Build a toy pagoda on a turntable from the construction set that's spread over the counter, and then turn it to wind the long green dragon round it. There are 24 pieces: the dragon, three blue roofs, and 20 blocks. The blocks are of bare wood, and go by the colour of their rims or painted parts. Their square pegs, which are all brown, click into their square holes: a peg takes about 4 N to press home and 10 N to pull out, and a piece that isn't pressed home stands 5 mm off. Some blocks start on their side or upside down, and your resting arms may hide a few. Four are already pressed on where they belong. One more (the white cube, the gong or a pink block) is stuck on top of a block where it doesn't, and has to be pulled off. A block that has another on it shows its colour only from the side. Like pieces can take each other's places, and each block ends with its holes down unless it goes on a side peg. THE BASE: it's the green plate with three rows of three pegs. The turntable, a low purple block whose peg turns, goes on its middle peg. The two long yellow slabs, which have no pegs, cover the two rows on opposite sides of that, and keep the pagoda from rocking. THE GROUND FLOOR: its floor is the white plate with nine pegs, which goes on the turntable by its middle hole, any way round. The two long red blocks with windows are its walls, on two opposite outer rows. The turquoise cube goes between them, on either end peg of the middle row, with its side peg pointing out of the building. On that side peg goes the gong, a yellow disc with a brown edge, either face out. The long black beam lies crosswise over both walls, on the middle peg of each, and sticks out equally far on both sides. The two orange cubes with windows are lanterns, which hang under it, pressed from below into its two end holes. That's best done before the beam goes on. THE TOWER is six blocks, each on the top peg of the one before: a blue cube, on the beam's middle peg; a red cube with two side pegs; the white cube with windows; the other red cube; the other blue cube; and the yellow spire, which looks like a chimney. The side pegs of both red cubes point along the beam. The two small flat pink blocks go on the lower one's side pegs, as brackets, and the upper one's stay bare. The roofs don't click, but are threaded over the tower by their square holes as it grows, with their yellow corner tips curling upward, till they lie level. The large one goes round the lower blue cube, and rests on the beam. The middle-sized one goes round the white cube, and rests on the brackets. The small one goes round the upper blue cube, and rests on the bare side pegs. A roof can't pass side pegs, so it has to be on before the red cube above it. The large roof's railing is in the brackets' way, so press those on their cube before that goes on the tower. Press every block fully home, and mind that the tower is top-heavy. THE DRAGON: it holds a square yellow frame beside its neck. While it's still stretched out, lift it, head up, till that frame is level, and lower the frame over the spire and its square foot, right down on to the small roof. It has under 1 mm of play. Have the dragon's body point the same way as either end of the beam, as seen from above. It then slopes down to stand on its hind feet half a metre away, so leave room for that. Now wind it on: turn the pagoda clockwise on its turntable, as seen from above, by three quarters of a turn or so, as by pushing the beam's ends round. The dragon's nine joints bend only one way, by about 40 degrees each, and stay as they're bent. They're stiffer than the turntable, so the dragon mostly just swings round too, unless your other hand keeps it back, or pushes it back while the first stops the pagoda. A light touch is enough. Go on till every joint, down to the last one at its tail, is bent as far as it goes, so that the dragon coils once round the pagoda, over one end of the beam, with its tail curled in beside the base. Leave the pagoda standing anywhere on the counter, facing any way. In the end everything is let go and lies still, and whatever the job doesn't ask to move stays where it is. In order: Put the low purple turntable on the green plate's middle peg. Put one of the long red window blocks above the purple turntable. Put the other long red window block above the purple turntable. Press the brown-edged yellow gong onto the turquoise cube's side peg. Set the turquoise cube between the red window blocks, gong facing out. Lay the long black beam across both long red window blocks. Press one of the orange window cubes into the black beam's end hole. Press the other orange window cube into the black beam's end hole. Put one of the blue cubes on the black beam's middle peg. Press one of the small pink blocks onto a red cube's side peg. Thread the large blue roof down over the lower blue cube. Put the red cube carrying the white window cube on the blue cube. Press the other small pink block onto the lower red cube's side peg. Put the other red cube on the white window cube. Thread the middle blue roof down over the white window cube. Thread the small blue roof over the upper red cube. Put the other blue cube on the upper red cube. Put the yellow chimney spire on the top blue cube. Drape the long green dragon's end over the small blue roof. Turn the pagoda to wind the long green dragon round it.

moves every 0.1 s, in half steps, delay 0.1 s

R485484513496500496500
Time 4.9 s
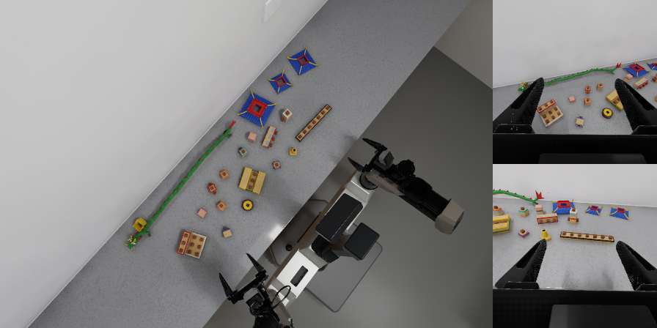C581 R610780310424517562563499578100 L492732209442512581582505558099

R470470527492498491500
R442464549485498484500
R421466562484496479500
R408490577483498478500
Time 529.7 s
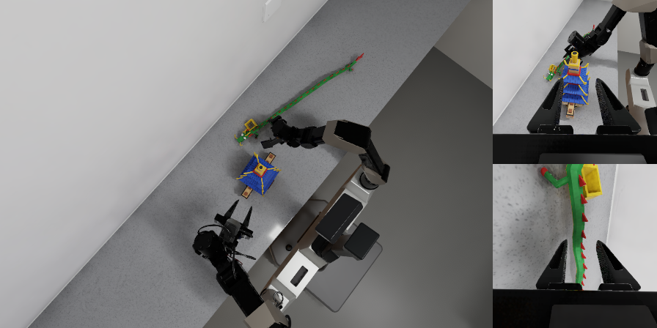C581 R528810345455570556462429559042 L501736254543526586590499455045

hold
hold
R491518508499500499500
R482534516496498498500
R479542521
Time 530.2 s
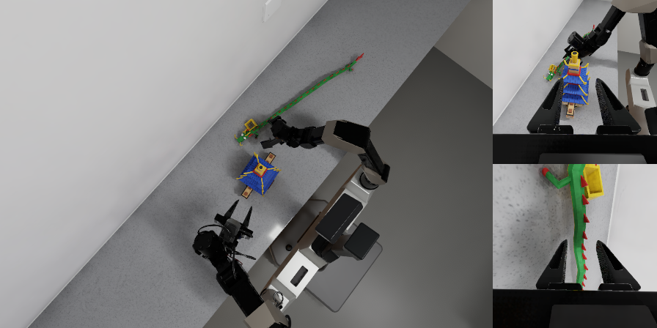C581 R526813345455571554460430560042 L501736254543526586590499455045

R481538527
R484526525
R488520519
R494510511
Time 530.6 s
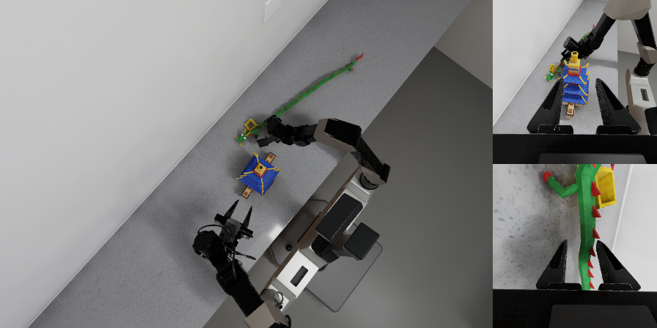C581 R524819349456573553459431560042 L501736254543526586590499455045

R497504505
R498500504
R497500503
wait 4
R500500503500500500460
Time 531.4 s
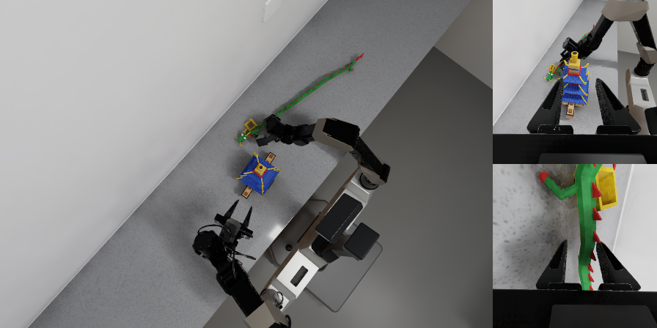C581 R523819349456572553459431560042 L501736254543526586590499455045

R500500503500500500460
R501500501500500500473
R503502500499500499482
R503502500499500499482
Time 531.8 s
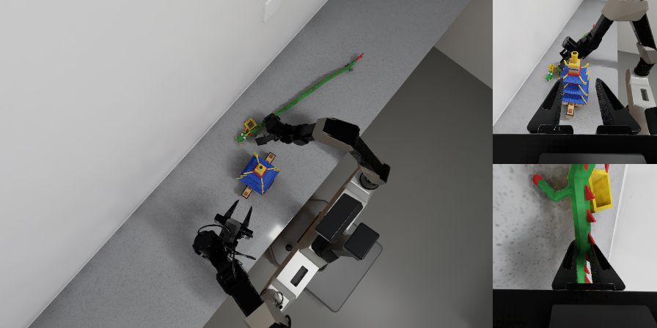C581 R522818350455571554461430560019 L501736254543526586590499455045

R503502500500500500482
R503482500
R503462500
R500446500
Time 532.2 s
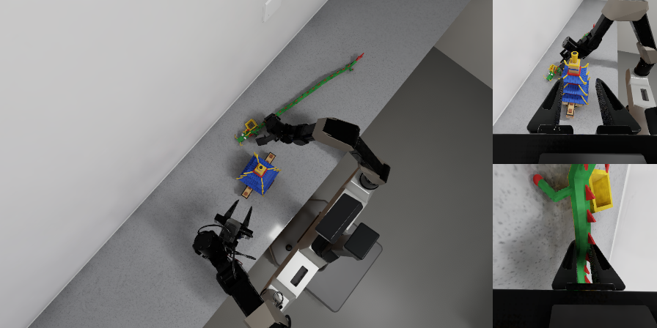C581 R524817350457573553459432560019 L501736254543526586590499455045

R496436501
R497458500
R499480499
hold
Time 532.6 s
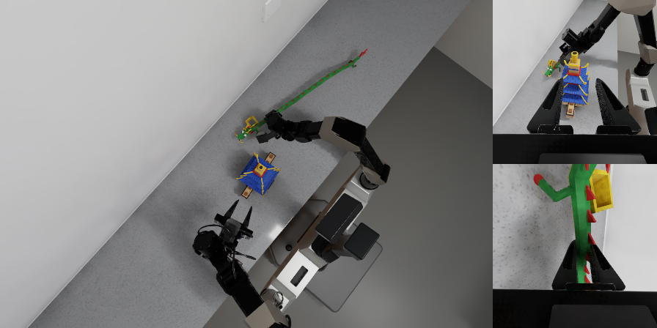C581 R523809350455572554460430560019 L501735254543526586590499455045

hold
hold
hold
hold
hold
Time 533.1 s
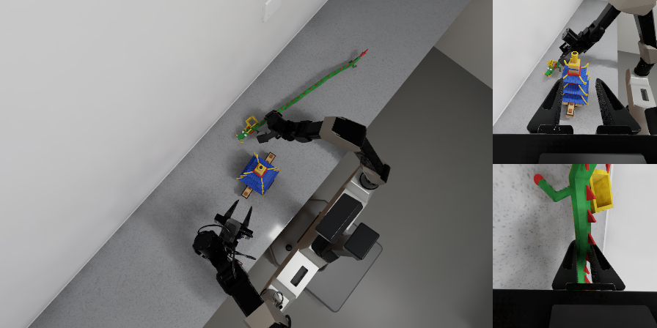C581 R523809350456572554460431560019 L501735254543526586590499455045

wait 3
R500476494503500500490 L491522492497486500500
R501450489504502502490 L480546483496474501500
R502408482508504506490 L472576466490462501500
R504382478512506508490 L466590458490452501500
R510368469512504511490 L473580460493458501500
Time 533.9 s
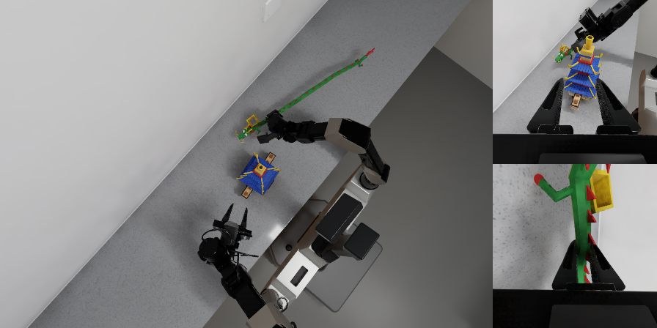C581 R525796348458569559462428558019 L494749251520532593598498480045

R515368463511502512490 L481566463493468501500
R520370453508500512490 L490534480496482501500
R519374446505498514490 L498508491
R515384430499490517490
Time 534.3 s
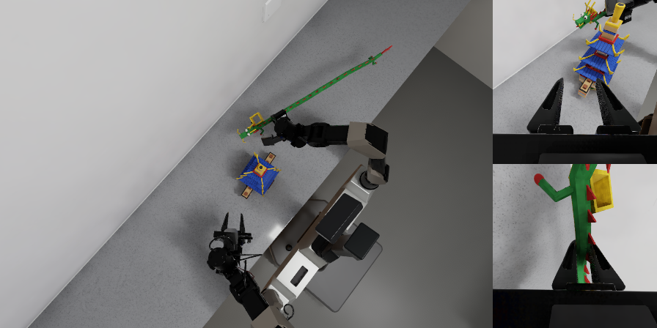C581 R528772339454562563468422554019 L492757246506535593600498494045

R513390419492484518490
R507408408485478519490
R501420402482474519490
R500442404479472516490
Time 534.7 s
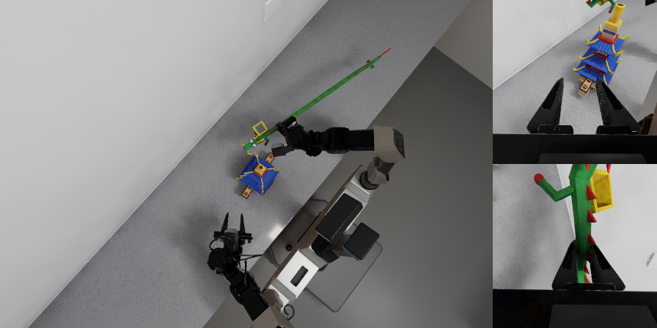C581 R530754322440561551471423557019 L492757246506535593600498494045

R497454406479472513490
R495466410477472510490
R494472409475470508490
R495480419480474507490
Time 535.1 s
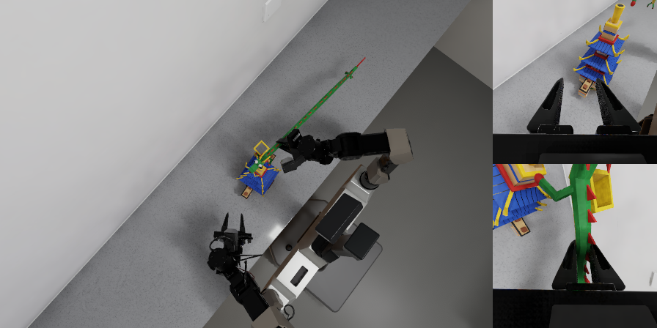C581 R529747304427563527464431563019 L492757246506535594600498494045

R497484428483478507490
R500502457490486504490
R501514483496494501490
R502514496
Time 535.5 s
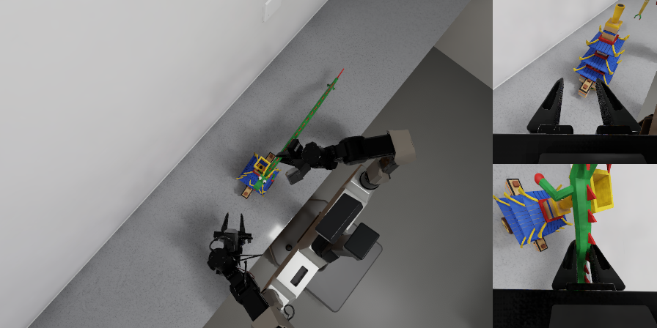C581 R528746294423562515460435564019 L492757246506535594600498494045

R500508497
hold
hold
hold
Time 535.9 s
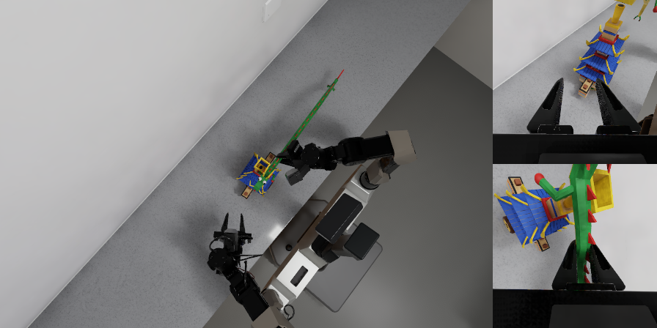C581 R528748294424563515459435564019 L492757246506535594600498494045

hold
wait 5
R497504500499496499490
R494512500498492494490
R496524504499496496490
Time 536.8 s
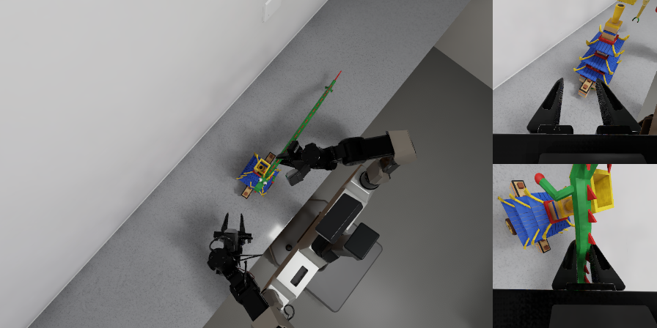C581 R528748292423563510457437564019 L492757246506535594600498494045

R497536508
R500538506
R502534506
R502524506
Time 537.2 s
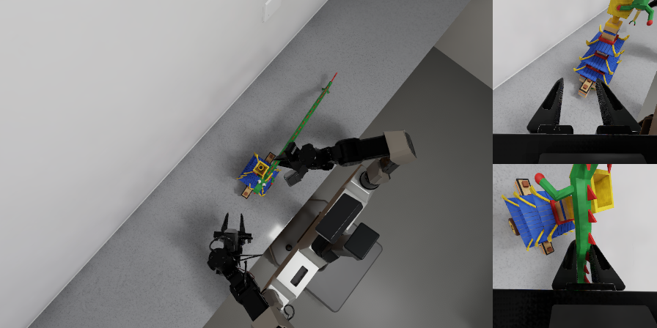C581 R527754292424564510456437564019 L492757246506535594600498494045

R501520507
R500512506
R500506506
R500502506
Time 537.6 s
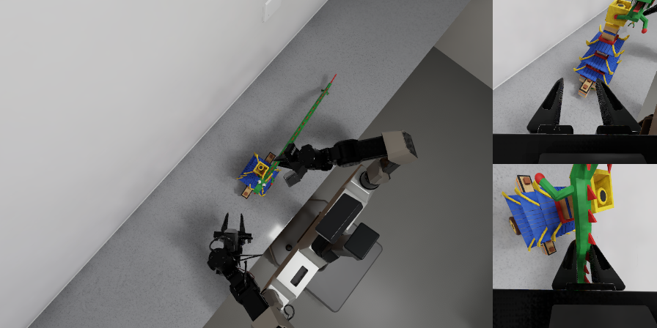C581 R528756293424564510456437564019 L492757246506535594600498494045

R500502506
R500502506
R500500506
R500500506
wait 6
R500504503502498496490
R501504507503496495490
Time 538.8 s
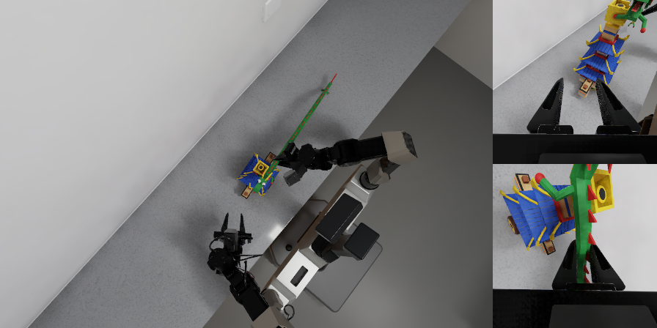C581 R528757293424565510455437563019 L492757246506535594600498494045

R500502506
hold
hold
hold
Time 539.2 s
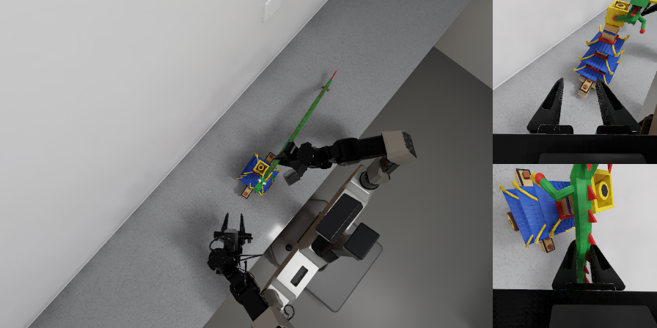C581 R528757294425565510454437562019 L492757246506535594600498494045

R500504500
R499506499
R500508500
R500510500
R497508500
R493506501
R497504503
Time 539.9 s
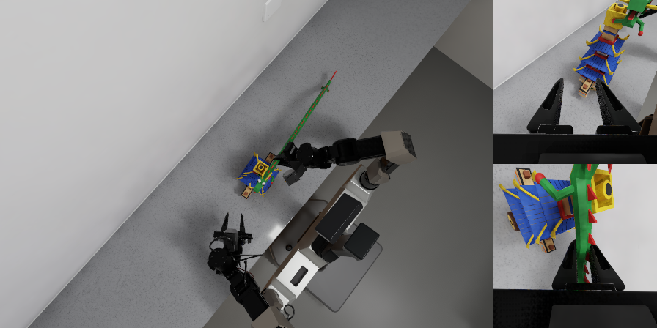C581 R527758294425566510453437562019 L492757246506535594600498494045

R502502506
R507500502
R509498498
R503498495
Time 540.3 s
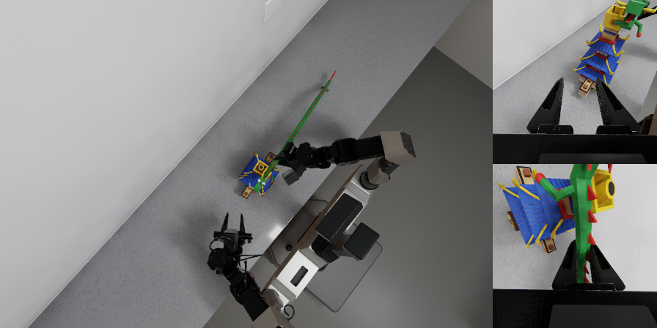C581 R528759294425566510453437562019 L492757246506535594600498494045

R496498493
R496498498
R499500501
hold
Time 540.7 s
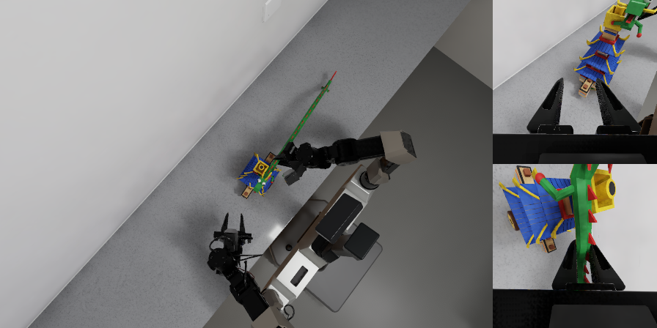C581 R528759294425566510453437562019 L492757246506535594600498494045

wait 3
R501508499499502499490
R501514499497504500490
R501522499
R503528500
R503530500
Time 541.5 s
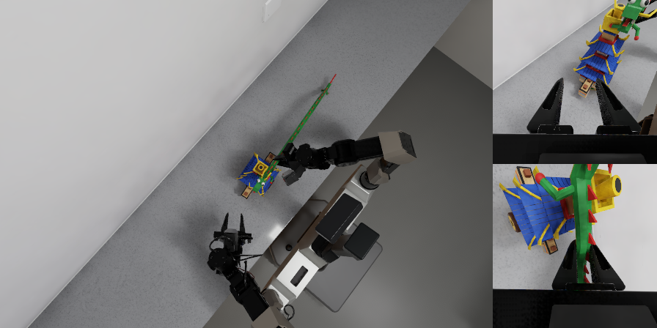C581 R528762294425566510454438564019 L492757246506535594600498494045

R500526500
R501520499
R501516501499500501490
R501512501
